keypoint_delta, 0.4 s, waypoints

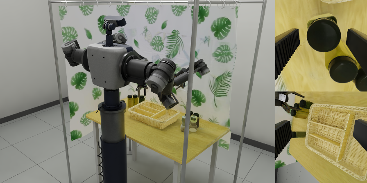R 275 615 1830, -42 69 59, 68 67 -30, 74. L 39 814 2112, 0 100 0, -77 -1 -64, 60. Camera 928, 0 34 94, 100 0 0

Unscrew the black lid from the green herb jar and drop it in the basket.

R500500500500500500500500500 L500501502525501521479499482
